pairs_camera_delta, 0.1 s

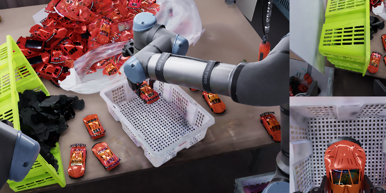R 0 -27 1295, 0 69 73, 83 -41 39, 58. L -384 111 814, -21 27 94, 90 -31 29, 87. Camera 1095, 0 -68 -73

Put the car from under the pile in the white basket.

R: position x=-39 y=+1 z=+10 rotation rx=+0.0 ry=-0.3 rz=-0.3 grip=-28
